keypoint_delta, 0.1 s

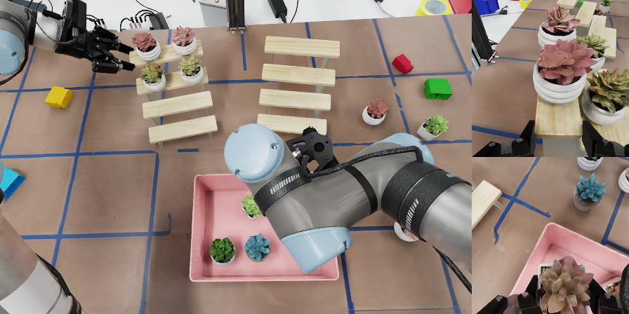R 109 646 215, 33 93 16, 44 0 -90, 51. L -309 625 574, 75 64 14, 19 0 -98, 51. Camera 802, -4 91 41, 100 4 0

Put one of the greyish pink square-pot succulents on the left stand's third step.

R443488556492503472471502552 L500500500492500539507500460
